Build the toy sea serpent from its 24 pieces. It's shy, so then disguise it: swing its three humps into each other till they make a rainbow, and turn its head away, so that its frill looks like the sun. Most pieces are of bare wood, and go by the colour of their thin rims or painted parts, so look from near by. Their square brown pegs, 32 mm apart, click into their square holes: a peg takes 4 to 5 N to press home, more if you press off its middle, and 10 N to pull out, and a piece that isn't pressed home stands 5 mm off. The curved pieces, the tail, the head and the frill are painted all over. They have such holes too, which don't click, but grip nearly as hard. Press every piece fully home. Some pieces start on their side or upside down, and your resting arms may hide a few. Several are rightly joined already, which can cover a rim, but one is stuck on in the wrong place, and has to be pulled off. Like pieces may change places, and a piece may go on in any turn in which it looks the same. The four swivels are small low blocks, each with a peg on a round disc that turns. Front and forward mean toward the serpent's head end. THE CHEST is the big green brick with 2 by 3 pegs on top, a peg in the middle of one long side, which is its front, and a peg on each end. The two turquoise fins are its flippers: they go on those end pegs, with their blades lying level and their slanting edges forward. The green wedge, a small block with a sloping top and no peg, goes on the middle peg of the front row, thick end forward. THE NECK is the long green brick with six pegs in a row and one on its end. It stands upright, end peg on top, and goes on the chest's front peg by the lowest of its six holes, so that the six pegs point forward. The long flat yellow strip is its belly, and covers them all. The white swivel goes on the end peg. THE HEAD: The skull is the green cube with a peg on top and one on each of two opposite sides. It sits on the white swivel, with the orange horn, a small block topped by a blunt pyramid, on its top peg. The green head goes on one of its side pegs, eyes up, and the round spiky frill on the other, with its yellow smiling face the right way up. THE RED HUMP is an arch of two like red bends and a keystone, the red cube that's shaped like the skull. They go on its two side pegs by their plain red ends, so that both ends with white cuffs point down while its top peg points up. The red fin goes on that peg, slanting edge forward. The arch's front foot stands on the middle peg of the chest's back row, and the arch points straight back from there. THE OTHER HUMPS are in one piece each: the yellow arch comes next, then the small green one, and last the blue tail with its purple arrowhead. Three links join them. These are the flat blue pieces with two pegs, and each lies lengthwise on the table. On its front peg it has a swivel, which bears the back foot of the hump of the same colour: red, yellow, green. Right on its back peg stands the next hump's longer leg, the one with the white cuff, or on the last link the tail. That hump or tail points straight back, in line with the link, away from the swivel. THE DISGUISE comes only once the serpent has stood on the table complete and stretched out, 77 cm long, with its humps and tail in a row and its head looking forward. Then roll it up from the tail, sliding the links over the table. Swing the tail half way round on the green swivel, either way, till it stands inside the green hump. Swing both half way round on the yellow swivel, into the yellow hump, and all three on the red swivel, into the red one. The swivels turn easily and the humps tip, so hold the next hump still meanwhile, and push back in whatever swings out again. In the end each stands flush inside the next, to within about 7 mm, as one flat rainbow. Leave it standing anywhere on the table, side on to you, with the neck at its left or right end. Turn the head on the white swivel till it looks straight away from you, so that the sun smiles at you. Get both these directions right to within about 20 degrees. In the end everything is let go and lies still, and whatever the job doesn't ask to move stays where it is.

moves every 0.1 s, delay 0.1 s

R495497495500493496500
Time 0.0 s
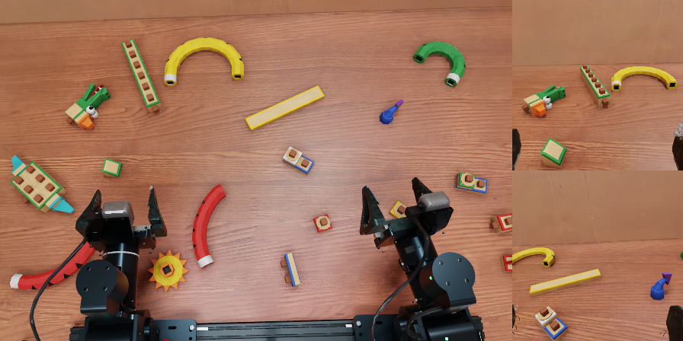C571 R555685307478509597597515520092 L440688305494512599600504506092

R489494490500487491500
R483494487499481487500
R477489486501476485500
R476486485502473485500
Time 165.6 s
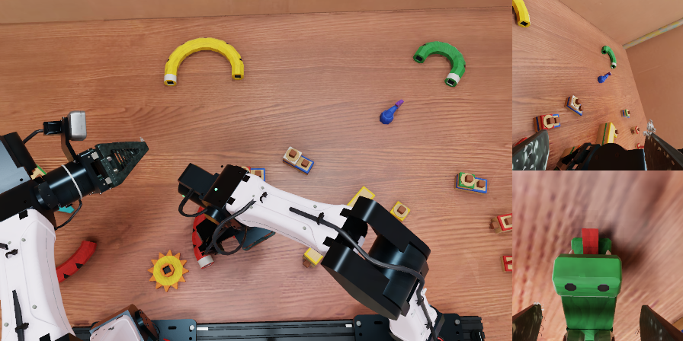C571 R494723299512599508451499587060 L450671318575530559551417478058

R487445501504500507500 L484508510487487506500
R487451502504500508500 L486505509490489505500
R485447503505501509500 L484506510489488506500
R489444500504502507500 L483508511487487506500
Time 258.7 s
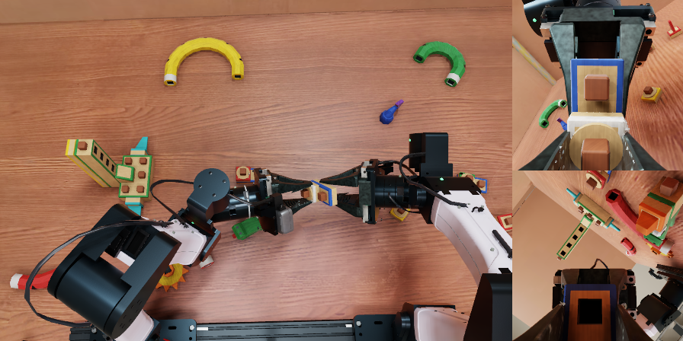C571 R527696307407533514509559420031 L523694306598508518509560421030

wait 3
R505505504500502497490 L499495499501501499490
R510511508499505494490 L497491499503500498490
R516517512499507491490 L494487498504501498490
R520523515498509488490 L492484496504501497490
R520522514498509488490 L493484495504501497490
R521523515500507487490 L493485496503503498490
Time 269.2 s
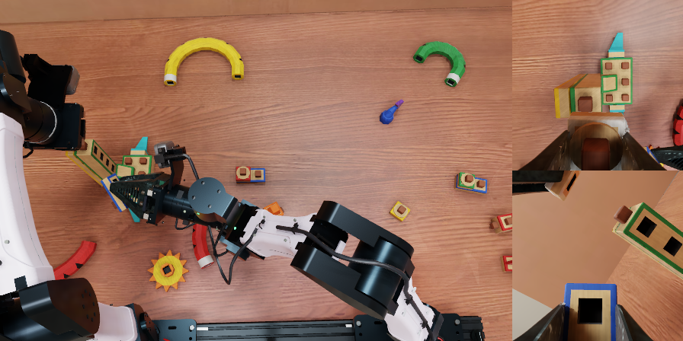C571 R436684307404499527514583553030 L422669324502596528600500496030

R508500504500505500490 L493517504498496500490
R508500504500504500490 L495517502497497499490
R508500504500504500490 L495515502498497499490
R508500504500504500490 L495516502498497499490
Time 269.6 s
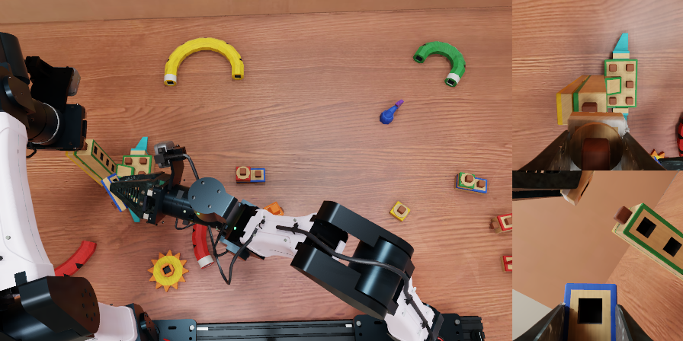C571 R436684307404499527514583554030 L421672324501596527600500497030

R508500504500504500490 L495515502498497499490
R508500504500504500490 L495515502498497499490
R507500503500504500490 L495512502498498499490
R505497503500503501490 L495509502498498499490
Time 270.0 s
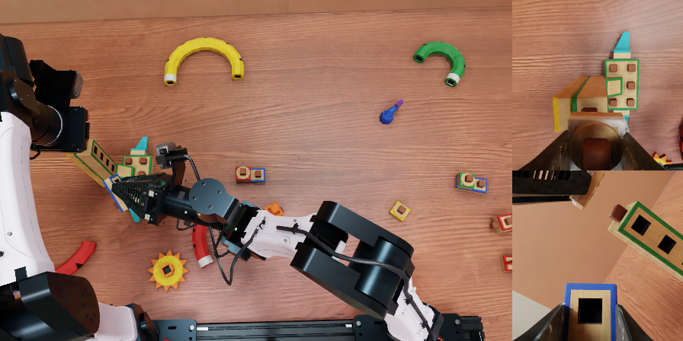C571 R437686307404500528515583553030 L421675325501596526600500497030

R504494502 L495506502
R503493502 L496505502
R503494501 L496504502
R503494501 L496504502
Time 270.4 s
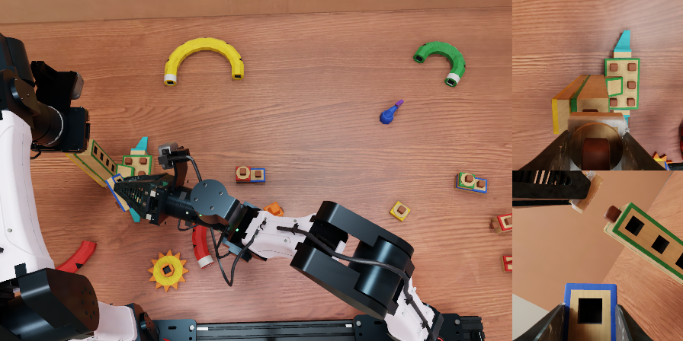C571 R437686308404500529516583553030 L421676325501597525600499498030

R502494501 L496504502
R502494500 L496504502
R502494500 L496504501
R503494501 L496504502
R503494501 L497503501
R503494501 L497503501
R502494501 L497502501
R502494500 L497502501
R502494500 L497503501
R503494501 L497502501
R503494501 L497502501
R502494501 L497503501
R502494501 L497502501
R502494500 L497502502
R502494500 L497503502
R501497500 L497504501
R501499500500500500490 L496506501
R500501500 L496506501
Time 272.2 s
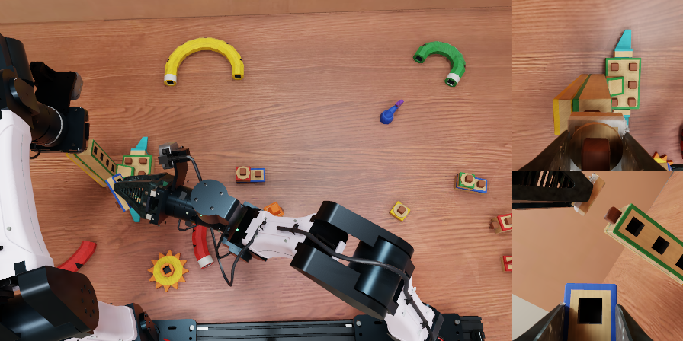C571 R437686308404499529516583553030 L421677325501597525600499498030

L497509500
L497510500
L497510499
L497506499
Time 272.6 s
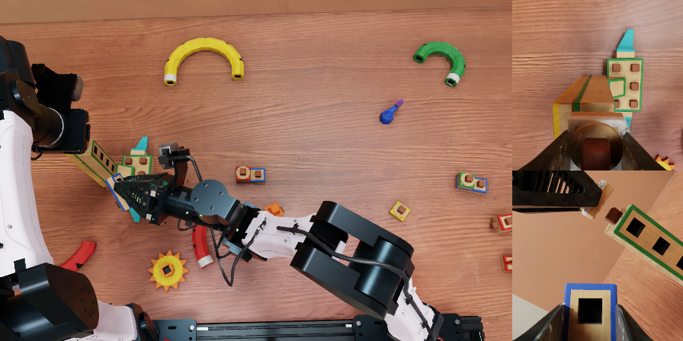C571 R437686308404499530516583553030 L420679325501597525600499499030

L498503500
L498501500
L498501500
L498501500
L498501500
L498501500
hold
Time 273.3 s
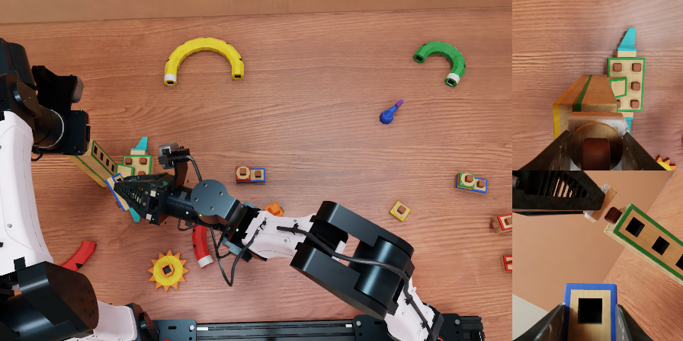C571 R437686308404499530516583553030 L420680325501597525600499499030

hold
hold
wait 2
L502501501
L503502502
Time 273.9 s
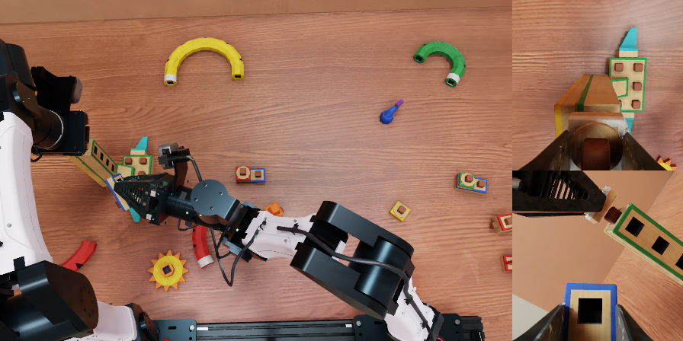C571 R437686308404499530516583553030 L419680325501597525600499499030

L503502501
L503501500
L503502499499501500490
L504503498
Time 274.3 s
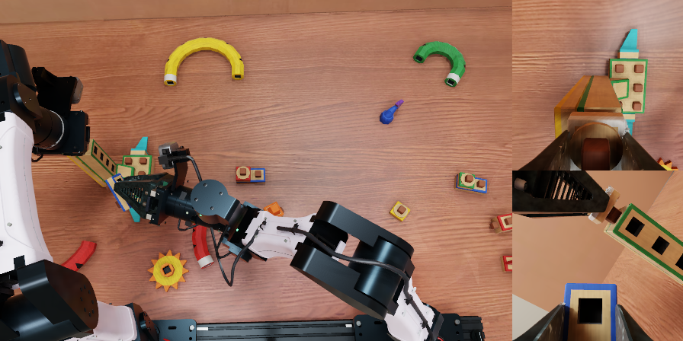C571 R437686308404499530516583553030 L419681325501597525600499499030

L504504497
L504505497498501499490
L504505497497501499490
L504505497497501499490
L504505497497501499490
L504505497
L504505497497501499490
L504505497497501499490
L504505497497501499490
L504505497
L504505497
L504505497
L503505497
L502505498
L502504498
L502505498
L502504498
L502504498
L502504498
L502504499
L502504499
L502504499
L502504499
L503493497502500501490
L504482495506500502490
L503482495505500502490
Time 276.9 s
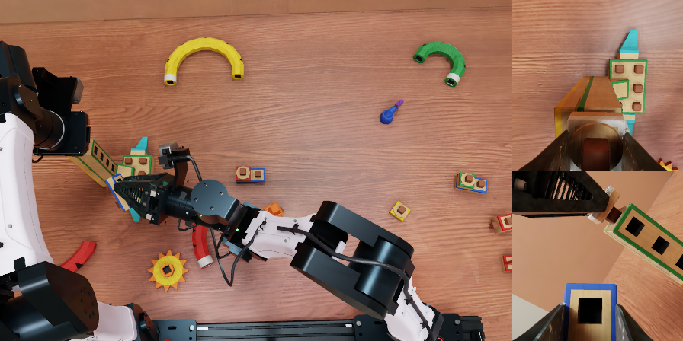C571 R437686308404499530516583553030 L420681324501597524600499499030

L501482497506500502490
L500484500506500502490
L500485502506500502490
L500490503504500501490
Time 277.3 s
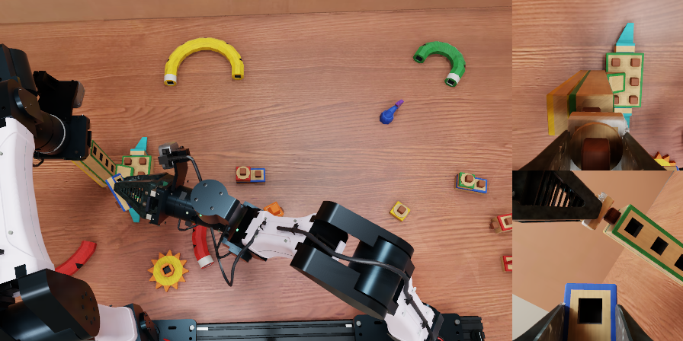C571 R437686308404499530516583553030 L420680323501597524600499499030

L499494504503500501490
L499497504502500501490
L499500505500500500490
L499501505
L499500506
L499500506
L499501506
L499502506500500500490
L499503506
L499505506499500500490
L499506506
L499507506
L499506506
L499507506
L499507506
L499506506
L499507505
L499506506
L499507506
L499507506
L499506505
L499507505
L499506506
L499506505
L499507506
L498493504504500501490
L496480503510499502490
L496481503510499502490
L498482503509500502490
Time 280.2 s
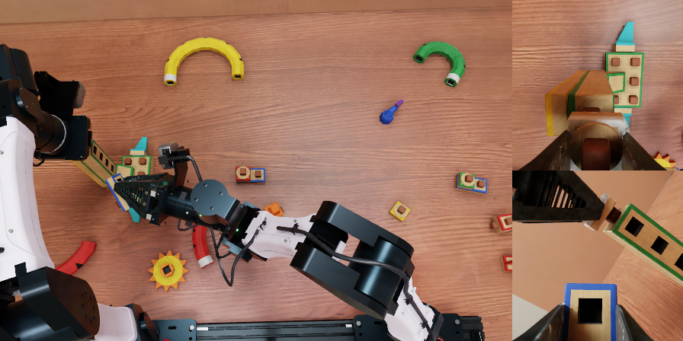C571 R437686308404499530516583553031 L420681323501597524600499499030

L498483504508500502490
L497485505507500502490
L497490506506500501490
L496494507505500500490
L496497508504500500490
L496499509503500500490
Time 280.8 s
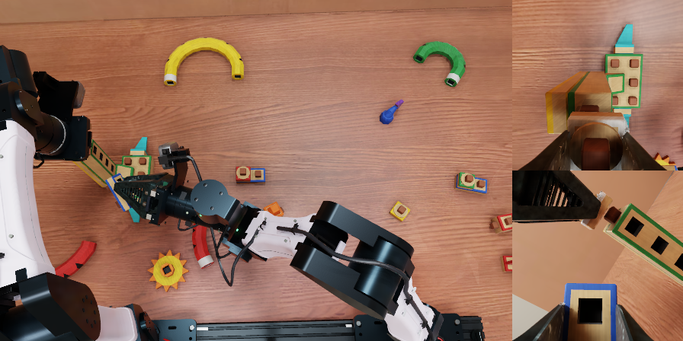C571 R437686308404499530516583553031 L421680323501597525600499499030

L495501509
L495500508502499500490
L496499507
L496500507
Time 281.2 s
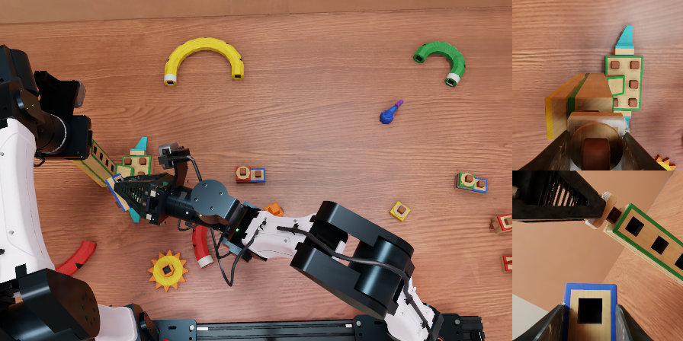C571 R437686308404499530516583553031 L420681324501597525600499499030

L496501507
L496502507501499499490
L495504508
L495504508
L496505509
L496505509
L496505508
L496505508
L496505508
L496505508
L496505508
L496505508
L496505508
L496505508
L496505508
L496505508
L496505508
L496505508
L496493505505500501490
L497480502509499503490
L497481502509499503490
L497482502508499503490
L496483504508499503490
L496485504507499502490
L496490505505499502490
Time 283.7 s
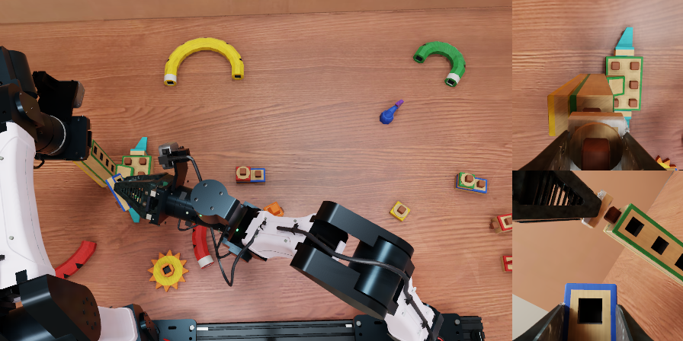C571 R437686308404499530516583553031 L420680323501596527600499499030

L495494507504499501490
L495497507503499501490
L494500508
L494500508502499500490
L494499508
L495499507
L495500507
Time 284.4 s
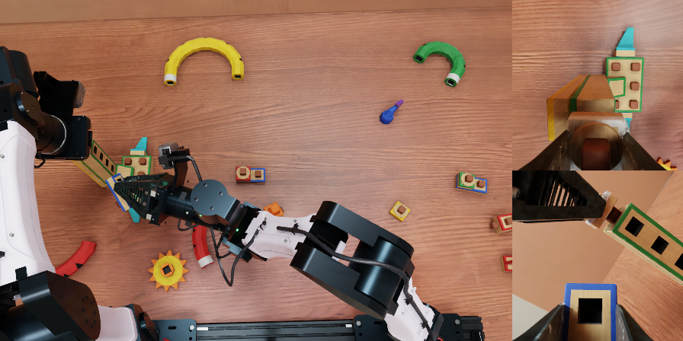C571 R437686308404499530516583553031 L420681324501596527600499499030

L495501507
L495502508501499500490
L494504508
L494504508
L494505509500499499490
L495505508
L495505508
L496505507
L496505507
L496505507
L496505507
L495505507
L495505507
L496505507
L496505507
L496505507
L496505507
L496505507
L497493504504499501490
L498480501509500504490
L498481501508500504490
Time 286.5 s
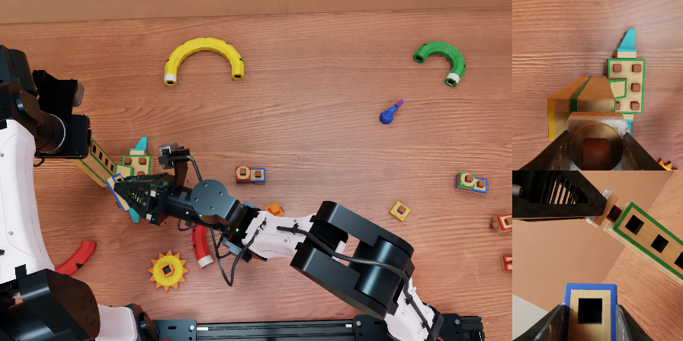C571 R437686308404499530516583553031 L420681324501596527600500499030

L497482501508499503490
L496484503507499503490
L496485503507499503490
L495490505505499503490
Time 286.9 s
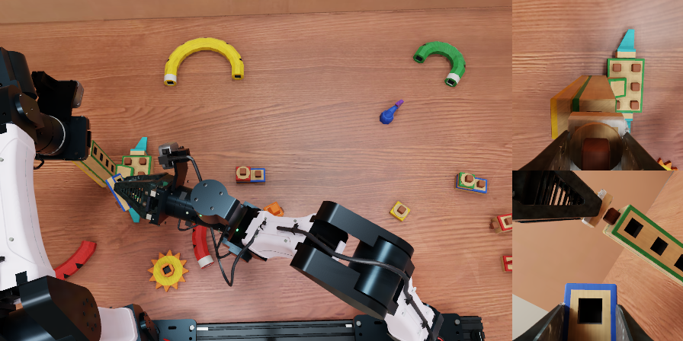C571 R437686308404499530516583553031 L420680324500596528600500499030

L495494506504499502490
L494496507503499502490
L493499508502499502490
L493500509
L493499508502499502490
L494499507
L494499507
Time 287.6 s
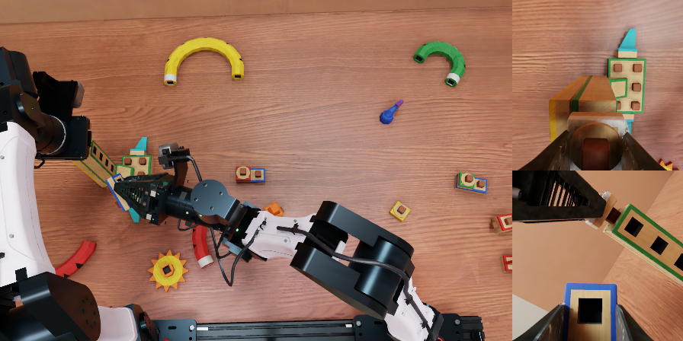C571 R437686308404499530516583553031 L420681324500596527600500499030

L494500507
L494502508501499501490
L493503508
L493504508
L493505508500499501490
L493505507
L494505507
L494505507
L494505507
L494505507
L494505506
L494505507
L494505507
L494505506
L494505507
L494505507
L494505507
L494505507
L497503503
L500500500500500500490
R502493500500500501490 L499486503502500501490
R503487501501501502490 L497471506504500502490
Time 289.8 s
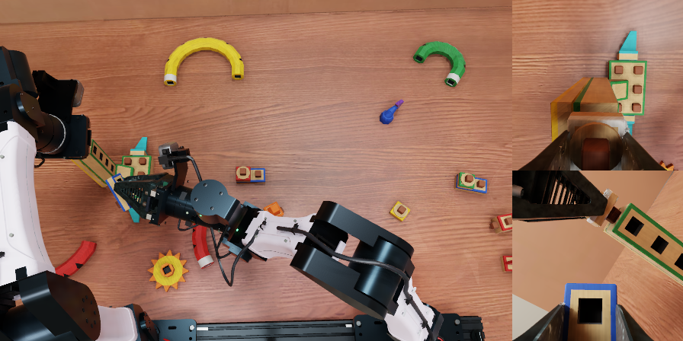C571 R437686308404499530516583553031 L420681324500596527600500499030

R504483501501501503490 L495460510506500502490
R503488501 L495457511508499503490
R502493502500501501490 L499462506506499502490
R501495502 L499481505504499501490
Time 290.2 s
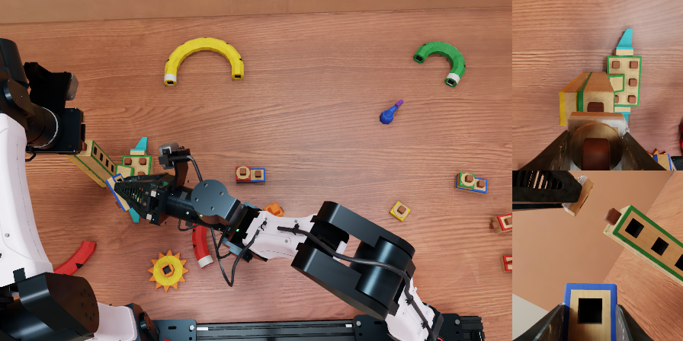C571 R437686308404499530516583553031 L420674323501597525600500499030

R501494502 L497495509504499501490
R501493502 L497502510503499501490
R501493502 L497505509
R502493502 L498506507502499500490
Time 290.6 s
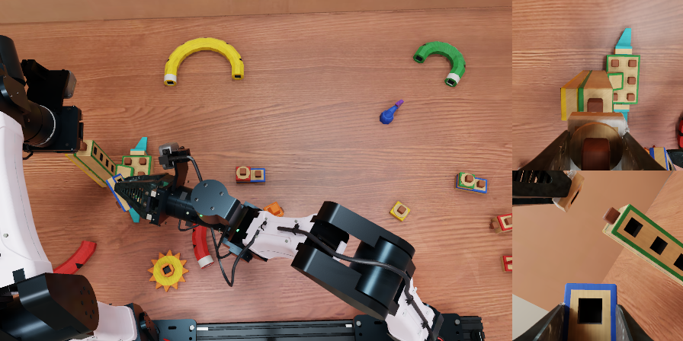C571 R438686308404500530516583553031 L420673323501597525600499499030

R501493502 L498505507
R501493501 L498504507502499501490
R501493500 L498503508
R501493500 L498503508
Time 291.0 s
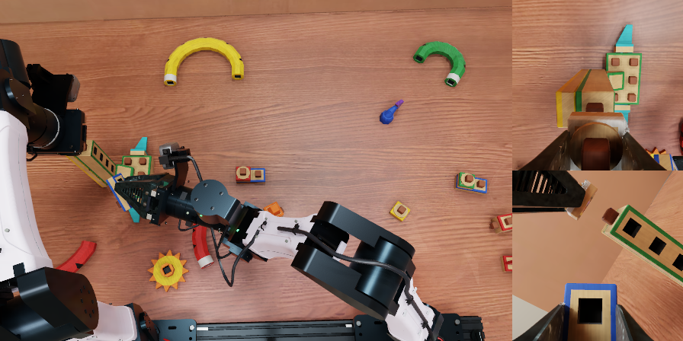C571 R438686308405500530517583553031 L420677323501597523600499499030

R501493501 L497501507503499501490
R501493501 L497498507
R501493500 L497495507503499501490
R501493500 L497495507503499501490
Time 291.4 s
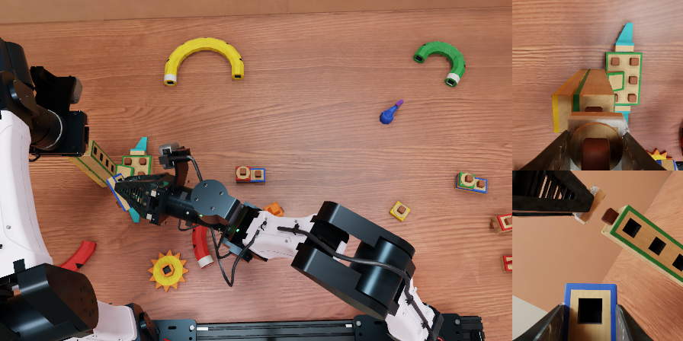C571 R438686308405500530517583553031 L420679324502597522600498499030

R501493500 L497494507504499501490
R501493500 L497493507504499501490
R501493500 L497493507504499501490
R501493500 L497493507504499501490
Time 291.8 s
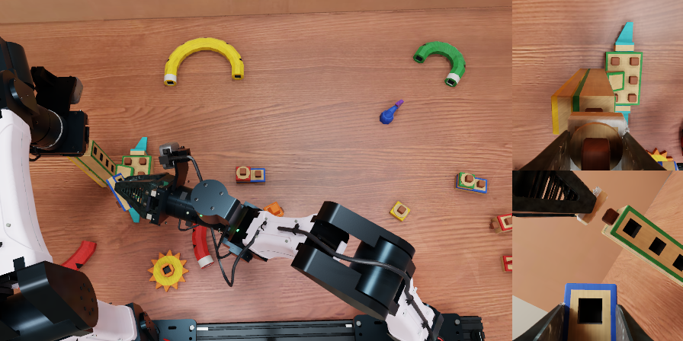C571 R438686308405500530516583553031 L420679324502598522600498499030

R501495500 L497493507504499501490
R500498500 L497493507504499501490
L497493507504499501490
L498493506504499501490
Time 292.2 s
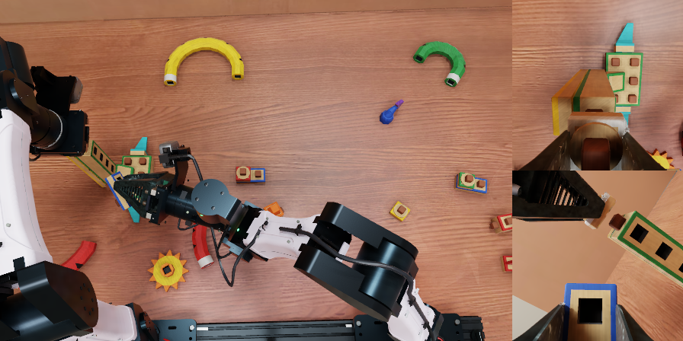C571 R438684308405499530515583553031 L420679324502597523600499499030

L499494504503499501490
L499494503
L499494502
L499494503
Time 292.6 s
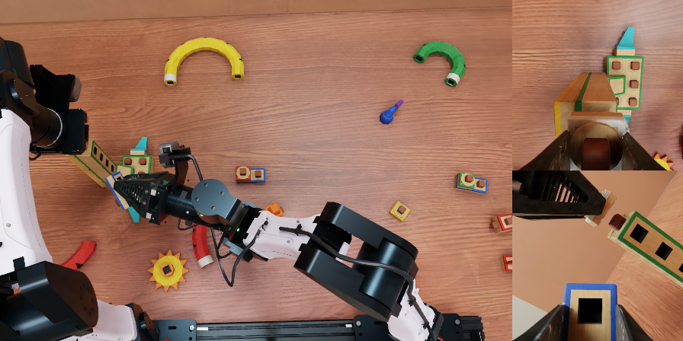C571 R438684308405499530515583553031 L420679325501597524600499500030

L499494502
L498494502
L499495502
L499494502
L499495502
L499495502
L499495502
L498498502
L498500501501500500490
L498503499
L500505498
L500506498499500500490
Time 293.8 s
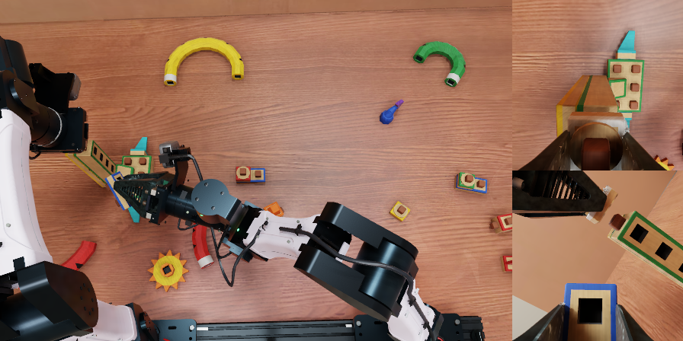C571 R438684308405499530516583553031 L419678326501597525600499500030

L501507496
L501506495
L501506495
L501505496
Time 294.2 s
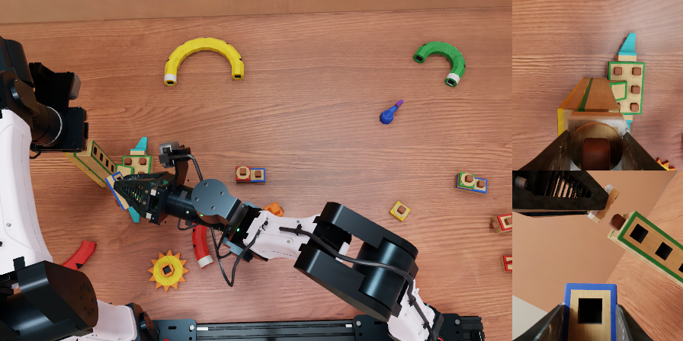C571 R438684308405499530516583553031 L419679326501597526600499500030

L501505496
L501505496
L501505496
L501505496
L500504496
L500502497
hold
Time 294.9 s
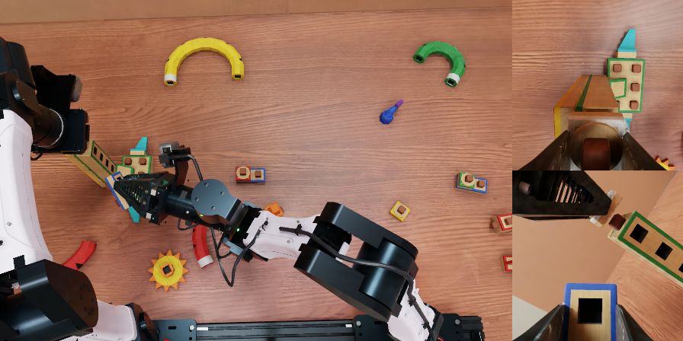C571 R438684308405499530516583553031 L419680325501597524600499500030

hold
hold
L500501498499500500490
L500502497498500499490
L500501498
L500501498
L500501498
L500501498
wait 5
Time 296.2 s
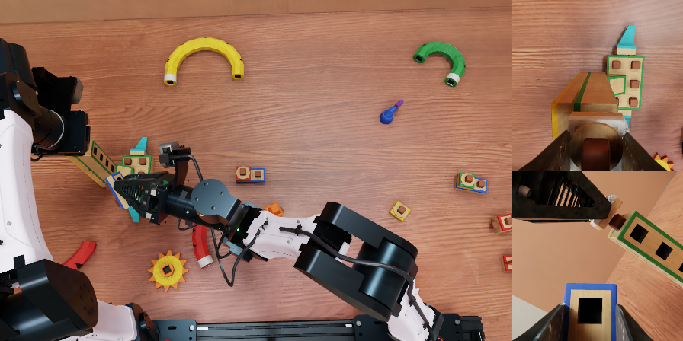C571 R438684308405499530516583553031 L420680324502597523600498500030

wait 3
L499498501
L499499502
L499500502
L499501502
L499502503
L499503503
L499505503499500500490
L499506503
L499506503
L499506502
L500506502
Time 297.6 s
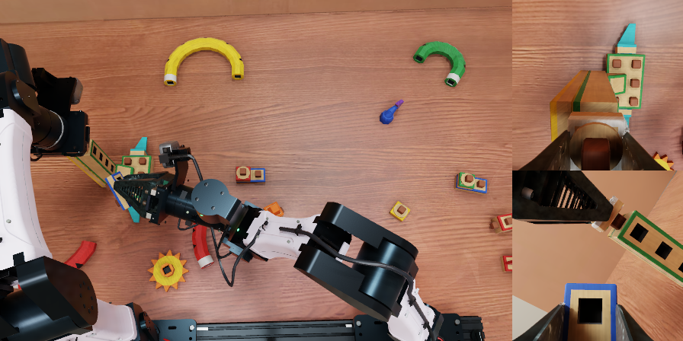C571 R438684308405499530516583553031 L419681324502598522600498501030

L499506502
L499506502
L500506502
L499507502
L499506502
L500506502
L500506502
L499506502
L499506502
L500506502
L500506502
L500493500503500501490
L501481497507500502490
L501481498507500502490
L501482498507500502490
L501486499506500502490
L500489499505500502490
L500495501503500501490
